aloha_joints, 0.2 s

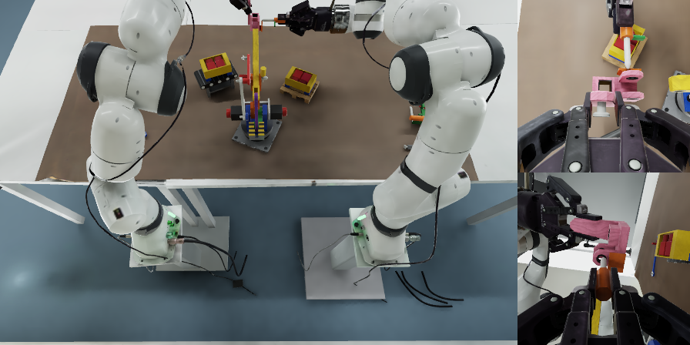R joints 16 18 -8 -108 98 95 -45, 597 -50 295, -2 100 2, 13 3 -99, 17. L joints -65 26 54 -76 -51 97 82, 622 64 321, 0 -48 -88, -100 -1 0, 27. Camera -294 6 982, 42 2 -91, 1 -100 -2
[-1.131, 0.455, 0.949, -1.327, -0.888, 1.691, 1.439, 0.30, 0.280, 0.316, -0.142, -1.879, 1.717, 1.661, -0.782, 0.19]

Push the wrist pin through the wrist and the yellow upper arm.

[-1.154, 0.440, 0.960, -1.354, -0.879, 1.715, 1.422, 0.00, 0.269, 0.309, -0.152, -1.894, 1.710, 1.637, -0.861, 0.00]
